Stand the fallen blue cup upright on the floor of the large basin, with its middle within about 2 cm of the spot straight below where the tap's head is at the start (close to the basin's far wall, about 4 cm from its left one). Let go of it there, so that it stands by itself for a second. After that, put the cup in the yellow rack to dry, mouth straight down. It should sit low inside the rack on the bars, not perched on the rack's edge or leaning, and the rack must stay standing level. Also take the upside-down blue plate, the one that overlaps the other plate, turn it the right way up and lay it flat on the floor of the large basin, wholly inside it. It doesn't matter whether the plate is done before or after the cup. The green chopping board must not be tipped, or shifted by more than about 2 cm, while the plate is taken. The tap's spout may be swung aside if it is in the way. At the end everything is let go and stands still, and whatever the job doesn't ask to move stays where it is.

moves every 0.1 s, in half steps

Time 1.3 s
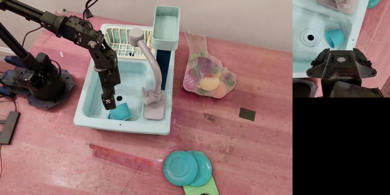C560 R477630322513594469480533592053

R496506504502514498495
R495516512504528496495
R495518512503532494493
R495518512505532494495
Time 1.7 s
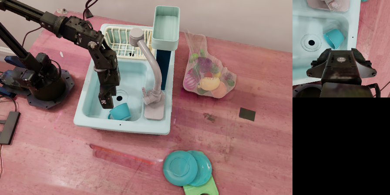C560 R476631322512594468503532595045

R495518512506530495493
R495518512504530496495
R495518512503532494492
R495518514503532494494
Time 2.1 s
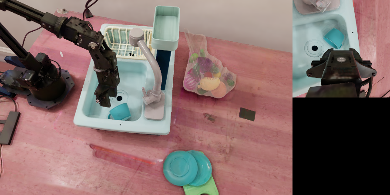C560 R475632323510594468529528591036

R495518512505530494493
R497520512506530495495
R497520512503532494495
R497522512504530496500
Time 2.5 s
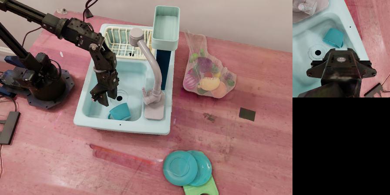C560 R475634324508594467553524582028

R497524512506530495500
R497524510505532494500
R497526510504532496500
R499528510504528498500
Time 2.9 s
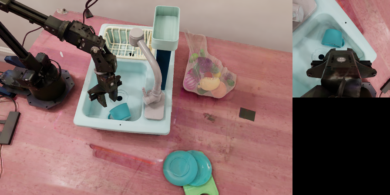C560 R474637324506594467572519566028

R499524510504516500500
R499522506504512500500
R498522502504518498500
R496524500504520500500
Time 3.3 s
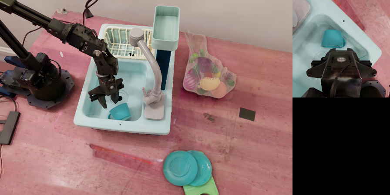C560 R474639324505595468579516559028

R496524500504518500500
R496518502504510500500
R496512502
R498510504
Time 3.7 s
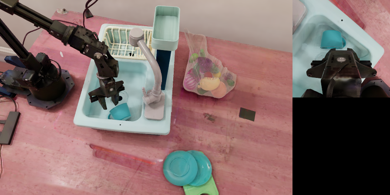C560 R474641324504595468583515554028

R498510504
R498510504
R496510504
R496508502
R500504502
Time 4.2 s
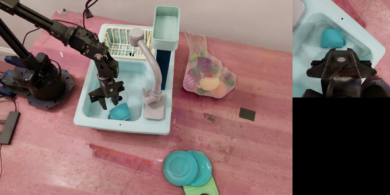C560 R474642325503595469583515554028

hold
hold
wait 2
R500516496
R501530490502498500500
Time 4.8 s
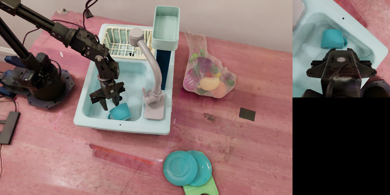C560 R474644324504595470583513554028

R499534484
R497530484498502502500
R497520488
R499510494498500500494
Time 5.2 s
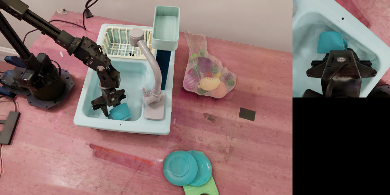C560 R474649323504596471584512552026

R500502496498498500494
R500498496498498500487
R498498496498498502487
R500498496498498502490
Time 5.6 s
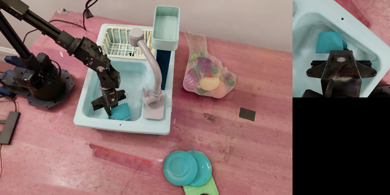C560 R474650323504596471585512552009

R500498496498498500493
R500500496498498500495
hold
hold
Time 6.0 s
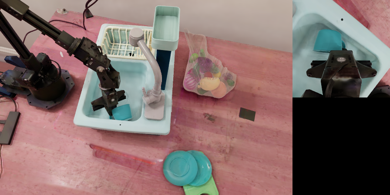C560 R474650322504596471584513552004

hold
R502478500500500500504
R504456502502500498500
R504468502
R508480499499500494500
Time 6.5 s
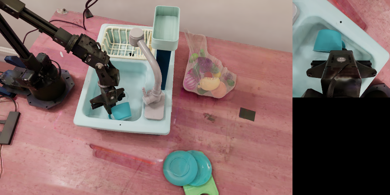C560 R474646322503595470583514553004

R502492502
R502492502
R502494502
R502494502
R502494502
R502496502
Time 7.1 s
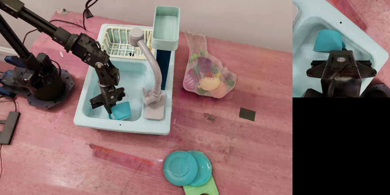C560 R474645322504595470584513553004

hold
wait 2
R503500516514508499500
R507502530526516500500
R507502530530520499500
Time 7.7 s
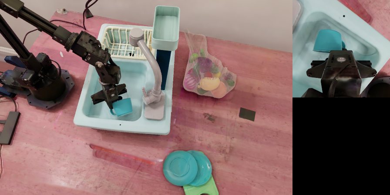C560 R475645327504598482588505548004

R504502528530520499500
R506500528530520499500
R506500528530520501500
R506502526530520501500
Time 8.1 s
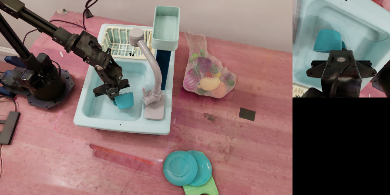C560 R477644334505600504594494535004

R506504528530522501500
R504504528530520501500
R504504528532520501500
R504504526532520501500
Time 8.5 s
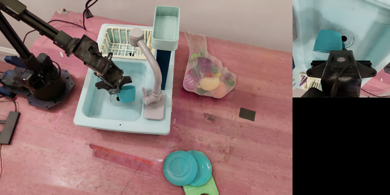C560 R479643340508597524597486521004

R502506526530520503500
R502506528530520503500
R502504528532520503500
R502506526533520505500
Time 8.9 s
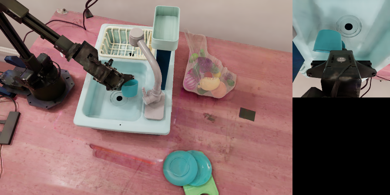C560 R481642347516587546598482501004

R502506524533518505500
R504506524533518505500
R506506524533520505500
R508508521532520503500
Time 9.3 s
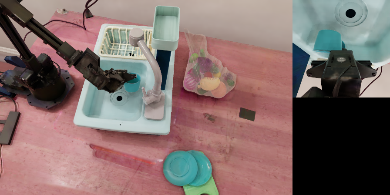C560 R484641353523574562597483484004

R510510519532518503500
R509518513528516504500
R509524509526514504500
R502532504514510505500
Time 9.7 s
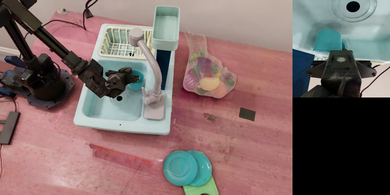C560 R487643356531561573595485472004

R498538498503506506500
R496526496501504506500
R496516498501502506500
R496510498
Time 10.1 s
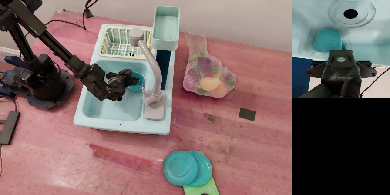C560 R487646356530561574595487472004

R496510498500502504521
R496510498500502504521
R498510498500502504513
R498508498
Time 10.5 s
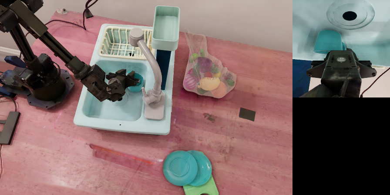C560 R487646356530561574595488471024

R498504498
hold
hold
R495484484
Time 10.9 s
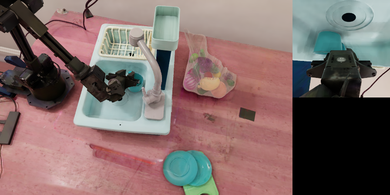C560 R486647355530561573595488470024

R489468469498498498500
R494474474
R501484490
R500490500
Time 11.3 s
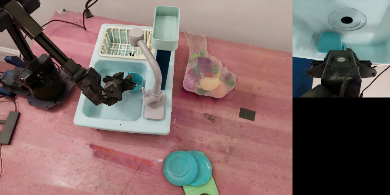C560 R485645352531561573595489469024

R500492500
R500492500
R500492500
R500494500
hold
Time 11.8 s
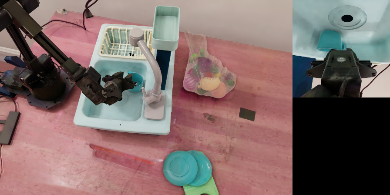C560 R485644352531561573595488470024

hold
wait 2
R509510511503500506500
R516518519505500510500
R518520521505500510500
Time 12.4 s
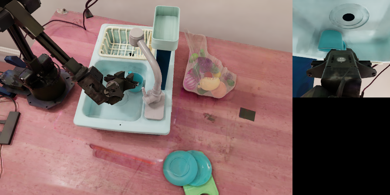C560 R486645353528561574595492470024

R512520521505498508500
R507512511502500504494
R505506506500502502494
R506504503500502500487
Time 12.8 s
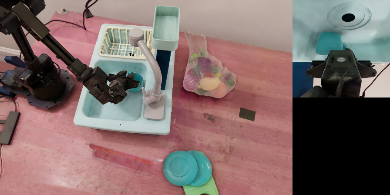C560 R486646354526561575596495471016

R504506504500502500489
R504506504500502500492
R504504502500502500494
R504504500500504500495
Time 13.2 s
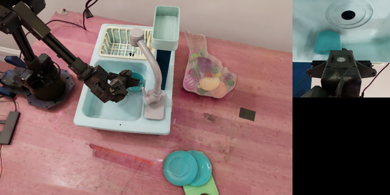C560 R486646356525561576596495473004

R504504500
R504504498
R504504498
R500484500498500500504
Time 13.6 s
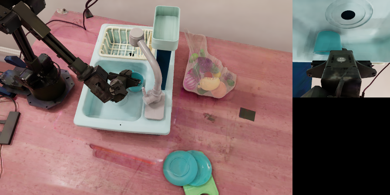C560 R486646356525560576596495472004

R496464500498496498500
R496470500
R494482503
R492492503
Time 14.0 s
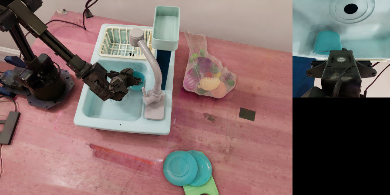C560 R488644355527561575595494470004

R492492503
R492492503
R492492503
R494494503
R496496502
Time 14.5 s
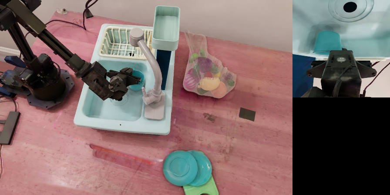C560 R487643355527561575595494471004

hold
hold
hold
hold
R494498495484500505500
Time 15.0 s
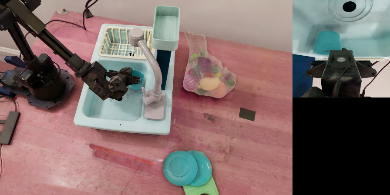C560 R486643355525562574596496472004

R489498489471500511500
R489492491465500509500
R490494497465498509500
R488496503467496509500
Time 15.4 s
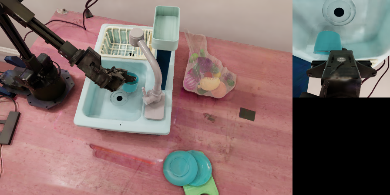C560 R482642353516580558596500473004

R488498503467496511500
R488498505467494509500
R491500507467494509500
R491500509467496509500
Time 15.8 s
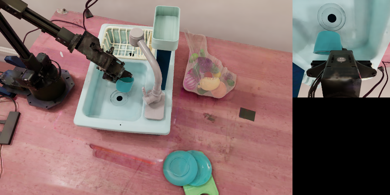C560 R478643352505593537596505474004

R489500509467494509500
R489500509469492509500
R489502509469494511500
R489506509469494513500
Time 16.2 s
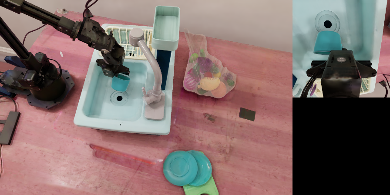C560 R475643352497599516596507474004

R491510511469492515500
R491508509469494517500
R493506509469494515500
R497510506469494517500
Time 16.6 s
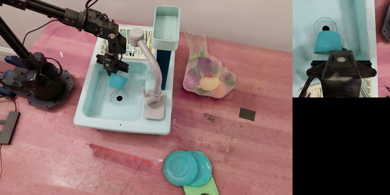C560 R473643352486599490596511473004

R497510506470494519500
R500512504470496521500
R504512502472496521500
R506514499472498523500
